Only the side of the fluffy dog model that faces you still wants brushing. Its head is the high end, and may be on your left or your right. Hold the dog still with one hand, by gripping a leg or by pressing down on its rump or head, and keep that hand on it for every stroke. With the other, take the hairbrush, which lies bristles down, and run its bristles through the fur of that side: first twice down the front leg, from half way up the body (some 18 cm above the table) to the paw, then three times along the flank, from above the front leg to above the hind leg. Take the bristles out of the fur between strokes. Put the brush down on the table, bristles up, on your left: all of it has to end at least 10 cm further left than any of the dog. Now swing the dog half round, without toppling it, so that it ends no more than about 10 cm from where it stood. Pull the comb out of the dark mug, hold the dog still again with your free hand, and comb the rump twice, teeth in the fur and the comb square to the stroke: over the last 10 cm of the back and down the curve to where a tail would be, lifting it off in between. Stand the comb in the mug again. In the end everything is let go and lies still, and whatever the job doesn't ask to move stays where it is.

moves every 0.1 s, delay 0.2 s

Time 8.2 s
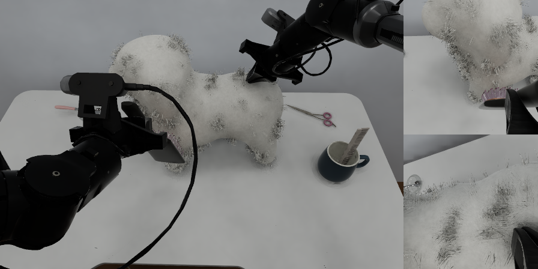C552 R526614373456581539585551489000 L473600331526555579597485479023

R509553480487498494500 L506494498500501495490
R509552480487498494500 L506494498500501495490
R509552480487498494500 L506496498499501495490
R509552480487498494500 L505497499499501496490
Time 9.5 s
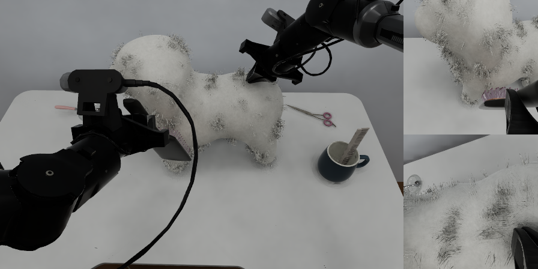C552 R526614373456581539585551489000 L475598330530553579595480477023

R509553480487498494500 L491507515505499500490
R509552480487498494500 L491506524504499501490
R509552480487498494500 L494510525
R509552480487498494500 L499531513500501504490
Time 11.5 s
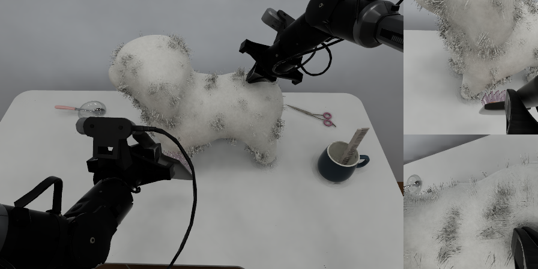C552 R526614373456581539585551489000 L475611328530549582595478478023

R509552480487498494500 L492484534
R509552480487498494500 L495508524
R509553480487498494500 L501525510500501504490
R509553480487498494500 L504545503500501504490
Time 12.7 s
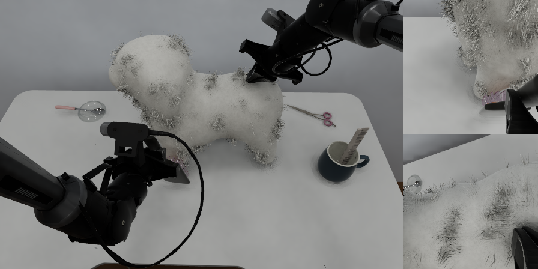C552 R526614373456581539585551489000 L474637339526556579597485479023

R509553480487498494500 L494471469501495494490
R509553480487498494500 L485448479499491490490
R509553480487498494500 L480434488497490489490
R509552480487498494500 L479432496495490489490
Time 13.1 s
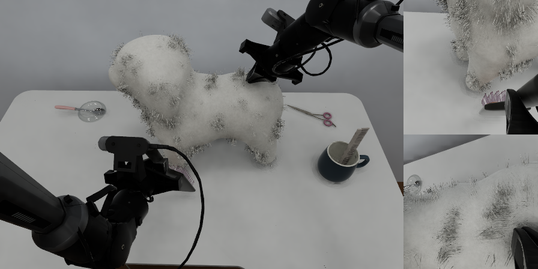C552 R526614373456581539585551489000 L476630332528552580596478481023

R509552480487498494500 L481436501495491490490
R509552480487498494500 L485457516496494493490
R509553480487498494500 L487475529497497497490
R509553480487498494500 L498492528498499498490
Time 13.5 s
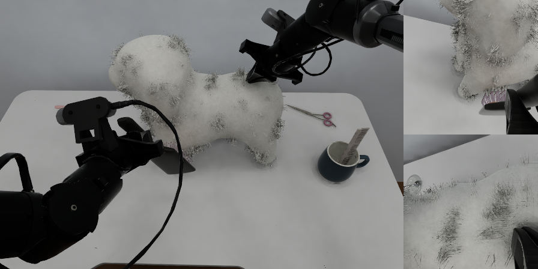C552 R526614373456581539585551489000 L471607331527551582593463493023

R509553480487498494500 L509499521499500497490
R509552480487498494500 L531506516497498491490
R509552480487498494500 L548508515496496484490
R509552480487498494500 L559506517497494480490
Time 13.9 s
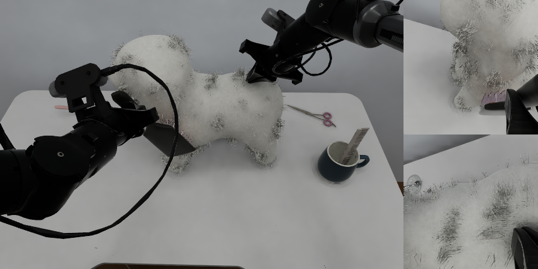C552 R526614373456581539585551489000 L471603339527553581591458497023

R509553480487498494500 L561506518498493479490
R509553480487498494500 L560509516497492480490
R509553480487498494500 L560510514497492480490
R509552480487498494500 L559511515497492480490
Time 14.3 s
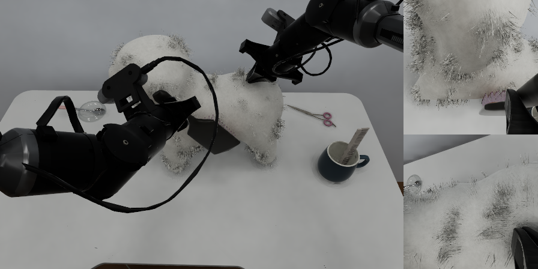C552 R526614373456581539585551489000 L491606344534551579579439505023

R509552480487498494500 L557511517497492480490
R509552480487498494500 L540508503499494486490
R509553480487498494500 L524504490501495492490
R509553479487498494500 L499499474502498501490
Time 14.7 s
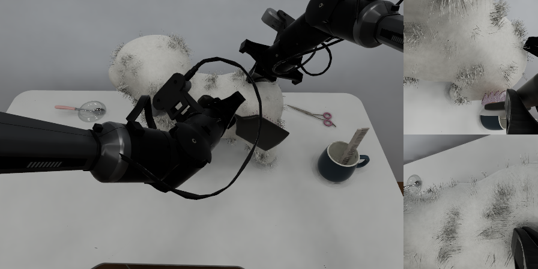C552 R526614373456581539585551489000 L512610347540548578562423515023

R509552480487498494500 L482497466503500508490
R509552480487498494500 L452496469504503518490
R509551480488498494500 L430491477506504524490
R509552480487498494500 L418488483507506529490
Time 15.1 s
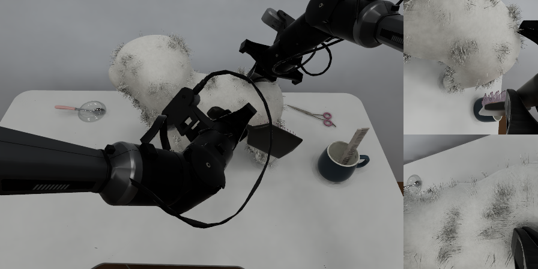C552 R526614373456581539585551489000 L511610337540547579564424514023

R509552481487498494500 L414487486508506530490
R509552480487498494500 L417489491507506529490
R509553480487498494500 L422490493506506528490
R509553480487498494500 L450496496503504519490
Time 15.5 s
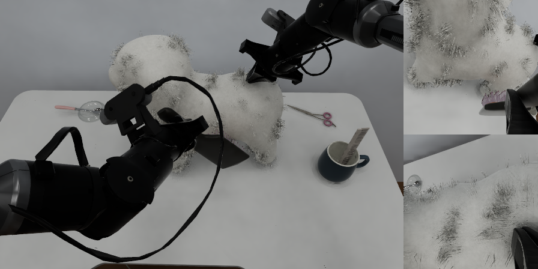C552 R526614373456581539585551489000 L485604333532550580583445501023

R509552480487498494500 L475501496501503511490
R509552480487498494500 L492505497500502505490
R509552480487498494500 L496506497499501503490
R509553480487498494500 L497505498499501503490
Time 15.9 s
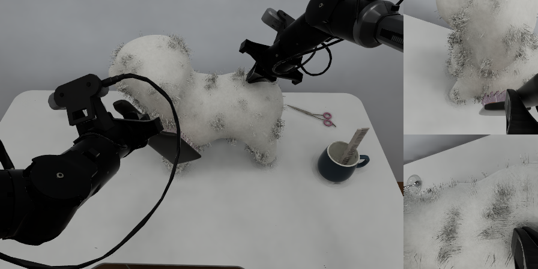C552 R526614373456581539585551489000 L473601333527551582590457497023

R509553480487498494500 L497504498500501503490
R509553480487498494500 L497504498
R509552480487498494500 L498503499
R509552480487498494500
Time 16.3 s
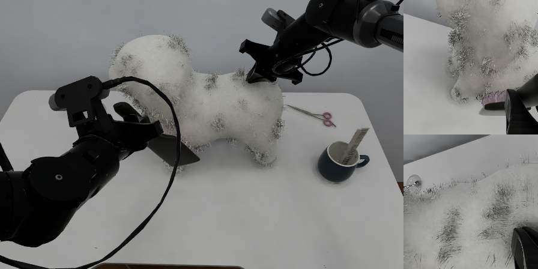C552 R526614373456581539585551489000 L472602332527552581591458496023

R509552480487498494500
R509553480487498494500
R509553480487498494500 L493498514500500502490
R509553480487498494500 L487497527501500503490
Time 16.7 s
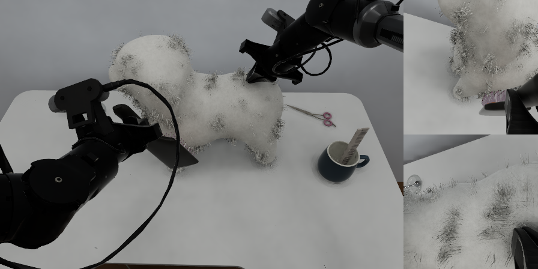C552 R526614373456581539585551489000 L472603332527552581591459496023

R509552480487498494500 L495497529501500501490
R509552480487498494500 L508498525500501498490
R509553480487498494500 L533502518498499489490
R509553480487498494500 L551503516497496482490
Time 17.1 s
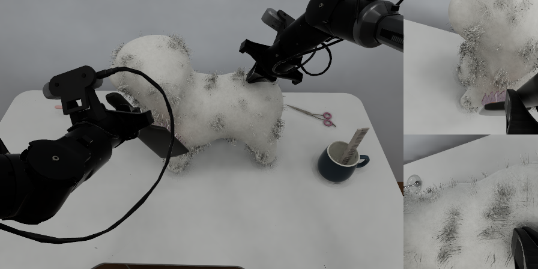C552 R526614373456581539585551489000 L468603339525553581592462497023

R509552480487498494500 L561501518497493477490
R509552480487498494500 L565499520498492476490
R509552480487498494500 L563503519498492476490
R509553480487498494500 L562505517498492477490
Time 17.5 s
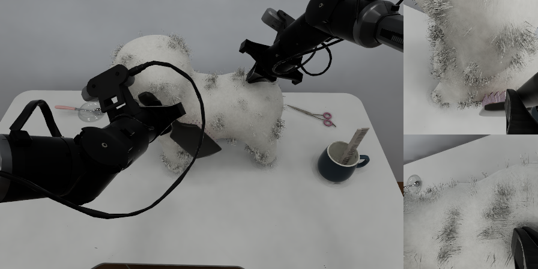C552 R526614373456581539585551489000 L487606343532552579583444504023

R509553479487498494500 L562507516497492477490
R509553480487498494500 L561505519498491477490
R509552480487498494500 L545502508499493483490
R509551480488498494500 L529498498500494488490
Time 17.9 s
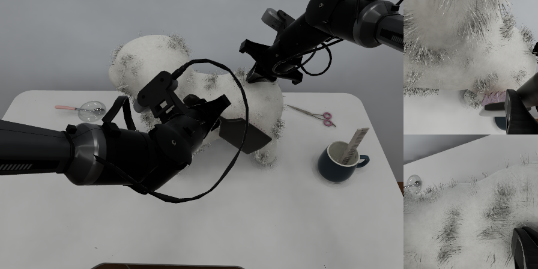C552 R526614373456581539585551489000 L508611347539549578567427513023

R509552480487498494500 L507495480502497497490
R509552481487498494500 L494494466502499502490
R509551480487498494500 L464493467503502512490
R509552480487498494500 L440488475504503519490
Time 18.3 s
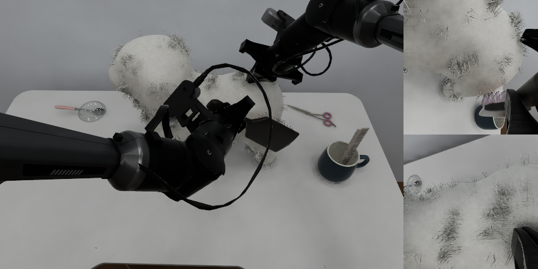C552 R526614373456581539585551489000 L515611344540546579562422514023

R509553479487498494500 L425485483506505525490
R509553479487498494500 L420484487506505527490
R509552480487498494500 L421485490506506527490
R509551481488498494500 L424486491505506526490
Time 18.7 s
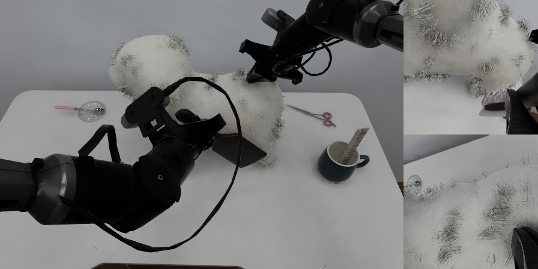C552 R526614373456581539585551489000 L493606334534550580579439504023

R509552480487498494500 L443491504503505519490
R509552480487498494500 L462495518502504513490
R509551480488498494500 L484499524500503506490
R509552480487498494500 L498499525500503501490
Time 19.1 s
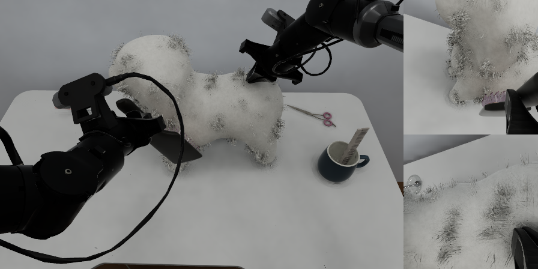C552 R526614373456581539585551489000 L472602336526552582591458498023

R509552480487498494500 L526501519499500492490
R509552480487498494500 L548503515497497484490
R509552480487498494500 L559501517497493478490
R509552480487498494500 L563499520498491476490
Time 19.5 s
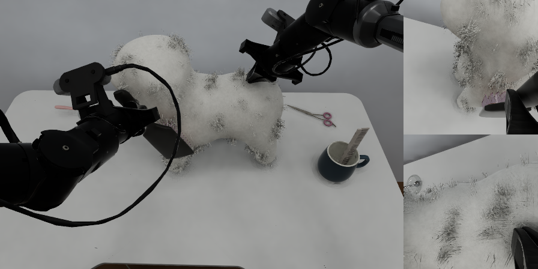C552 R526614373456581539585551489000 L472605341527554579591459497023

R509552480487498494500 L562503519498491476490
R509552480487498494500 L561505518497491476490
R509552480487498494500 L561506517497492477490
R509553480487498494500 L561506518498492477490
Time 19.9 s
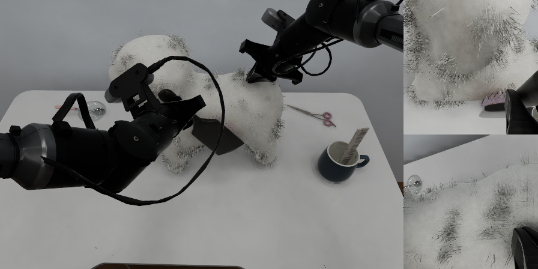C552 R526614373456581539585551489000 L493608345534551579578438506023

R509553480487498494500 L548503511499492482490
R509552480487498494500 L535500504500493486490
R508543483489499495500 L519496489500497493490
R507534486491499496500 L510496475499501497490
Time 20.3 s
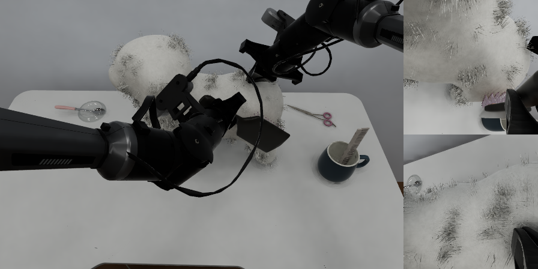C552 R526614373456581539585551489000 L512612348540548578563424514023

R506514492495500497500 L497491488497513503490
R504495499499501499500 L484485507495524508490
R505482500503501499514 L470479506497532513490
R507468500507501499506 L462475495500537515490
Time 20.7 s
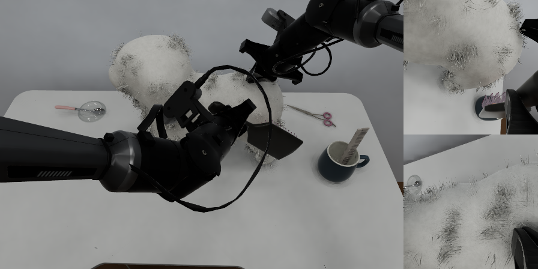C552 R526614373456581539585551488000 L515610343545549574563423512023

R518476478510498495505 L463482478502535513490
R517487478508498495500 L474487473504528508490
R524501465509496491500 L472487464506530506490
R529506455511494489508 L466484456510532504490
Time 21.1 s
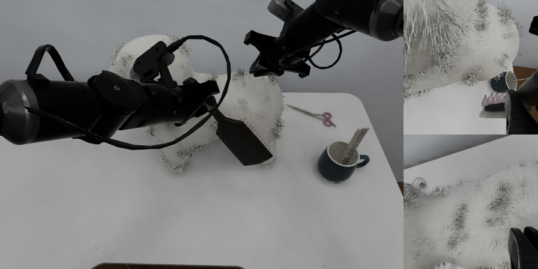C552 R529606368458580543586550492008 L500603342562558553575436483023

R534508443514493487508 L459482447513536503490
R530507438517491486512 L470485454513530502490
R525508436519490486509 L483488465510522500490
R507509437521487489513 L496491480505513498490
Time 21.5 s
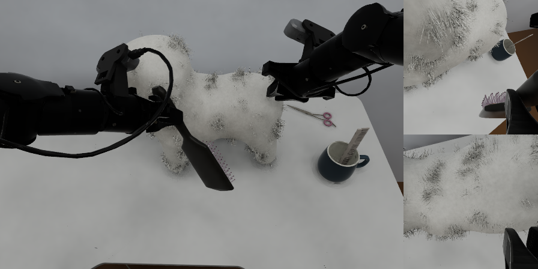C552 R536609352463580547591541501017 L487599331573557539569442456023

R492510438522484491510 L501494489502507498490
R473509442523481494514 L503495494500503498490
R462508446522480497510 L504496496
R454503451523479501508 L504497497499501497490
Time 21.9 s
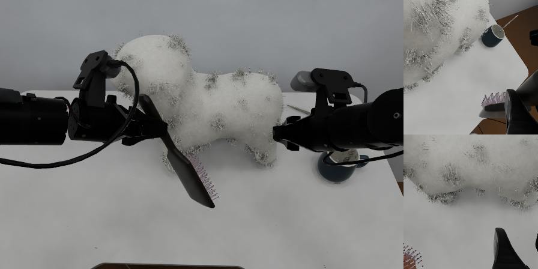C552 R536612329463574557593528524034 L483597324577555532562446443023

R449499455523478503505 L504497497499501497490
R444488463525478506500 L504497497499501497490
R440480469527479507500 L503497499
R443467487529484508500 L501498500
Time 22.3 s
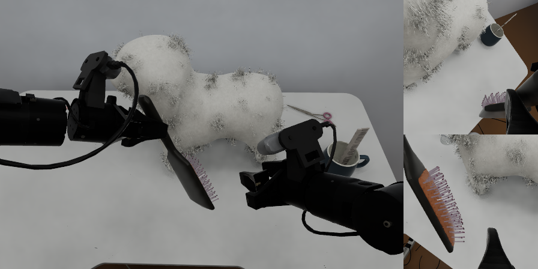C552 R519614313447560560583519553045 L483597324578555531561446442023

R447457503531488508500
R461459512525494508500
R472464514519497506500
R486479508511498503500
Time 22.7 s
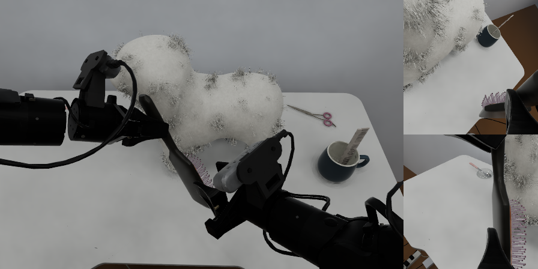C552 R499603311431534564569505572045 L484596324579554530560444443023

R494490504507498501500
R498496501504499500500
R499497501503499500500
R500497501503500500500
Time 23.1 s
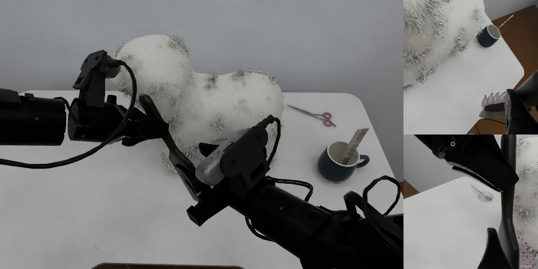C552 R495599313429528565568501573045 L484596324579554530560444443023

R500497502
R500497502
hold
hold
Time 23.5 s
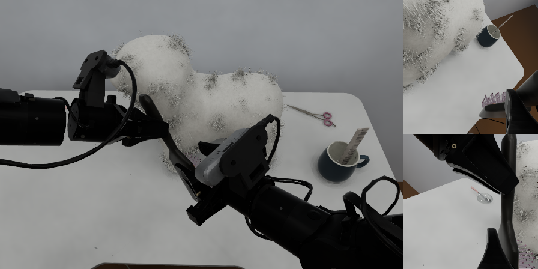C552 R495598313429526566568499573045 L484596324579554530560444443023

hold
hold
R497501503
R493502506500501499500
R485504514499502498500
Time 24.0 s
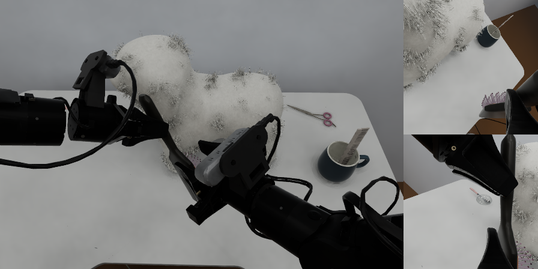C552 R495598313429526566568499573045 L484596324579554530560444443023

R479505521499503497500
R479508523498503497500
R481510522498502497500
R488509515497501498468
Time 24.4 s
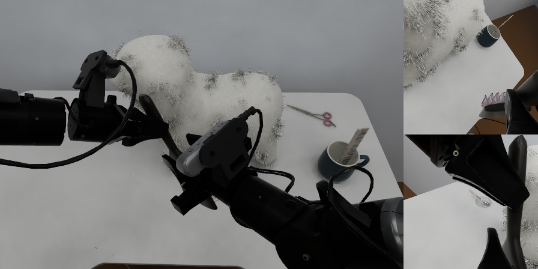C552 R488599319431526567569497572045 L484596324579554530560444443023

R493507508498501499468
R497505503498500499469
R499504501498500499484
R500503500498500499488
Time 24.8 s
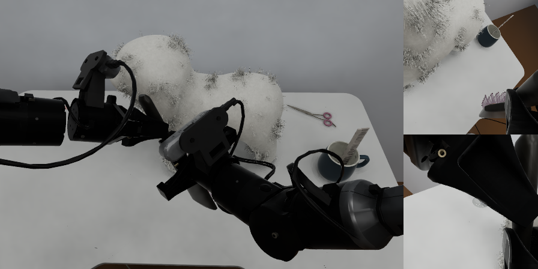C552 R485601323432528568570496571015 L484597324579554530560444443023

R499503499498500499488
R499503499498500499488
R499503499
R500503500
R500502500
R500502499
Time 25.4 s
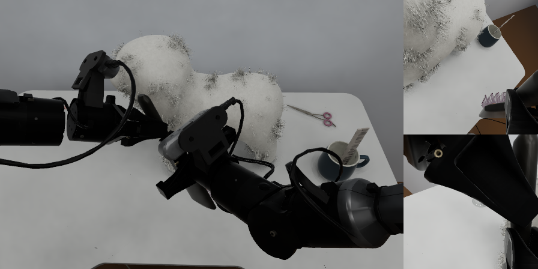C552 R485601323433528568570497571013 L483597324579554531560444443023

R500502499
R501502499
R501502499
R501502499
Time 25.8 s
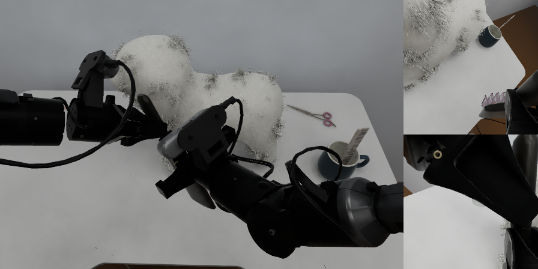C552 R485601323433529568571497571013 L483597324579554531560445443023

R501502499
R501502499
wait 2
L501499500500500500514
hold
L501499500500500500496
R500496501 L498499502501500501489
R500497501 L499499501501500500494
